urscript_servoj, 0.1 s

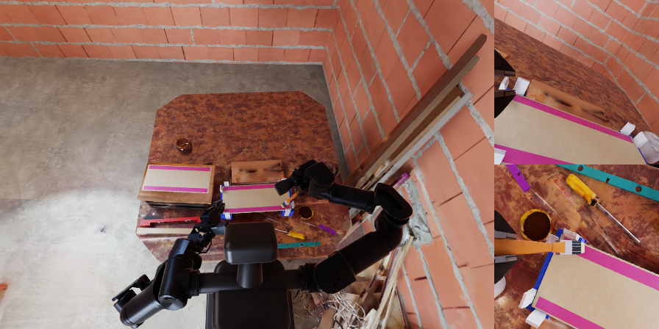R joints -97 -64 101 -129 -1 39 83, 393 -244 212, 1 -4 -100, 91 41 -1, 17. L joints 24 46 -28 -153 -36 44 -11, 361 122 172, 86 -39 -32, -47 -41 -78, 14. Camera -90 4 1328, 49 -1 -87, -4 -100 -1
servoj([-1.6907, -1.1230, 1.7615, -2.2497, -0.0216, 0.6862, 1.4555]) # right
rq_move(214) # right
servoj([0.4167, 0.8060, -0.4931, -2.6632, -0.6206, 0.7639, -0.1856]) # left
rq_move(221) # left

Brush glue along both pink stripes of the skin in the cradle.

servoj([-1.6890, -1.2575, 1.7050, -2.2472, -0.1297, 0.6198, 1.4083]) # right
rq_move(255) # right
rq_move(219) # left
